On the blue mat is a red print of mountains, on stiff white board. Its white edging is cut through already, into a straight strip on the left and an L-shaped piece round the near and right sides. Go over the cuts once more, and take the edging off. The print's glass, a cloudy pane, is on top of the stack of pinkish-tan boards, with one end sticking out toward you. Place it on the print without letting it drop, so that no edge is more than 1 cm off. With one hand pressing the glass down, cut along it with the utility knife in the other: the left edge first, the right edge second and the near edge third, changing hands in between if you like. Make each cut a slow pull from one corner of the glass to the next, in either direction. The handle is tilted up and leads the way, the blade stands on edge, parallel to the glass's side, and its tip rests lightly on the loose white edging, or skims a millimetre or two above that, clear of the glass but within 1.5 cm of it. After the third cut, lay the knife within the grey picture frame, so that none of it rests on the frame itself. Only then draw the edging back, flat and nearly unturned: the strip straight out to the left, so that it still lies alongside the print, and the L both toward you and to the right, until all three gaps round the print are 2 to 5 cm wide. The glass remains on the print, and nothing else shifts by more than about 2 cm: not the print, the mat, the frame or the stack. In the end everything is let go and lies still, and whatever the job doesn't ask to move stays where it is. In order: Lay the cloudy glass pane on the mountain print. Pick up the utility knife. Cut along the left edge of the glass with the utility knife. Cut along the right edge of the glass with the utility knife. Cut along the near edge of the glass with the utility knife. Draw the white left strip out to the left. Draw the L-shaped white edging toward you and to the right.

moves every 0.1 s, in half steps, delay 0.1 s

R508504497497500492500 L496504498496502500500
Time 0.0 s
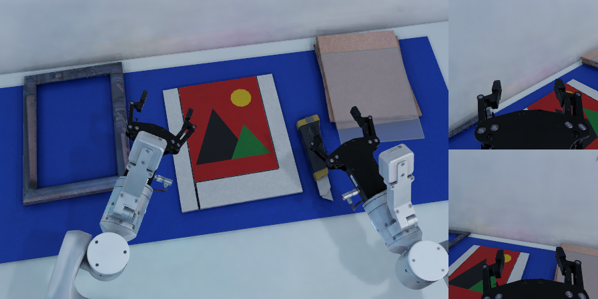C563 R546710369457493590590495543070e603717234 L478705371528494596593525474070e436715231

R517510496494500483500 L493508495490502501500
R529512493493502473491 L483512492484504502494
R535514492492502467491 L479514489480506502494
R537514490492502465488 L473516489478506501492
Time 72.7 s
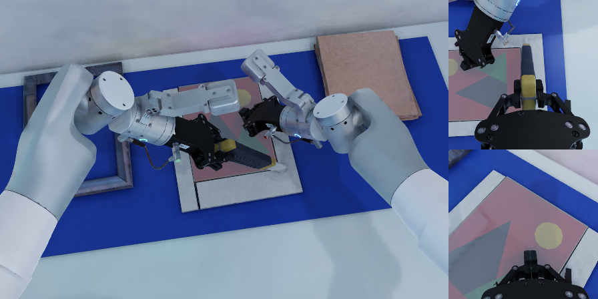C563 R510750395443567548564500577000e583680297 L503722358567573512518500402019e429671276

R498506498 L498500504
R500506496 L500498504
R500506496 L500496502
R500506496 L500496502
R500506496 L502496502
R500506496
R500504496
R500504498
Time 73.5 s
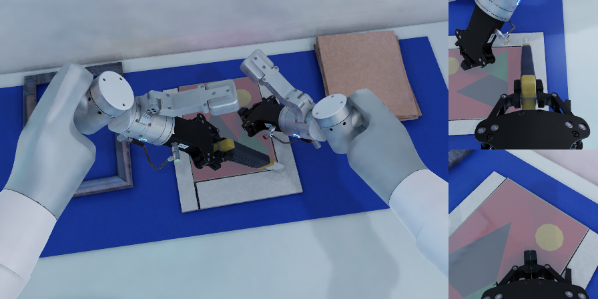C563 R509750395443566548564500577000e582680297 L503722358567573512518500402019e429670276

R500504498
R502504498
R502506498
R500506498
R502506498
R502506498
R502506498
R502506498
R502506498
R502506498
R502506498
R502506498
R502506498 L500504500500498498490
R502506498 L498506500
R502506498 L496508500502496500490
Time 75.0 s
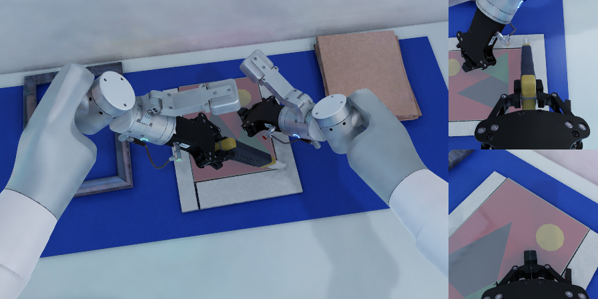C563 R509750395442566548564500577000e582680297 L503722359567573513518500402019e428670276

R502506498 L496510502
R502506498 L496508498
R502506498 L496506498
R502506498 L488504499
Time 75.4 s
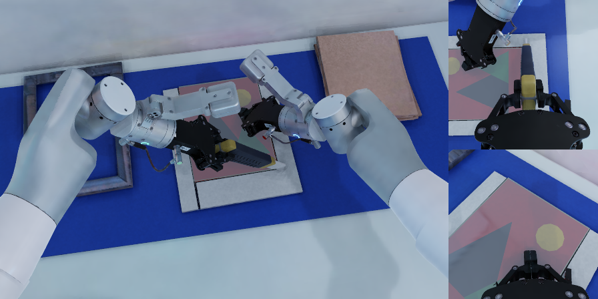C563 R509750395442566548564500577000e582680297 L503723359567573515520501402019e427671275

R502506498 L482502498
R502506498 L474504495e481488490
R502506498 L472502495e481486490
R502506498 L468504496
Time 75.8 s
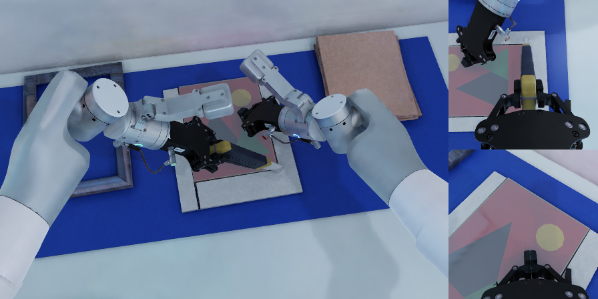C563 R509750395442566548564500577000e582680297 L500723358567573515520501402019e426670274

R502506498 L472502497
R502506498 L473502493
R502506498 L473502493
R502506498 L473502493
